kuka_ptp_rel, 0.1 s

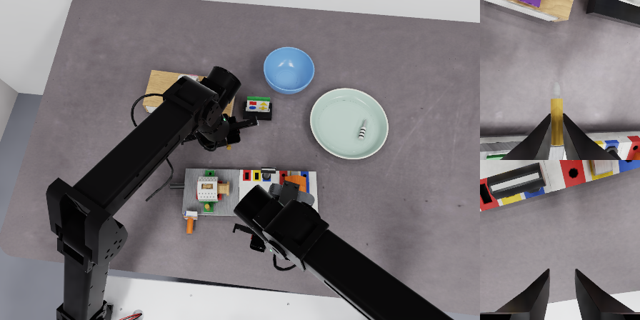R joints 52 97 76 -68 1 63, 188 -64 85, -1 0 -100, -19 -98 0, 22. L joints -28 128 113 -65 10 -42, 410 58 69, 8 -23 -97, 23 -94 24, 10. Camera 144 5 763, 31 3 -95, 9 -100 0

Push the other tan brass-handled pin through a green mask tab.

R: GRIP(21.9)
L: PTP_REL {A1 1.04, A2 0.45, A3 1.00, A4 -2.15, A5 2.87, A6 -1.04}
L: GRIP(0.0)
